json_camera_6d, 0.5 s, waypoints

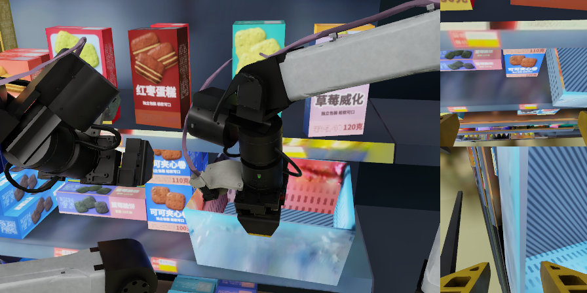R 69 111 650, 10 75 66, 22 -66 72, 39. L -162 27 602, 19 18 97, 98 3 -20, 94. Camera 479, -1 -93 -38
{"right": {"position": [0.069, 0.111, 0.650], "rotation": [-0.970, -0.077, 0.229, 0.221, -0.661, 0.717], "gripper": 0.039}, "left": {"position": [-0.162, 0.027, 0.602], "rotation": [0.064, -0.983, 0.169, 0.979, 0.029, -0.200], "gripper": 0.094}}

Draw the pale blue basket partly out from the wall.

{"right": {"position": [0.073, 0.138, 0.674], "rotation": [-0.970, -0.084, 0.230, 0.235, -0.585, 0.776], "gripper": 0.032}, "left": {"position": [-0.162, 0.027, 0.602], "rotation": [0.064, -0.984, 0.169, 0.979, 0.029, -0.200], "gripper": 0.094}}
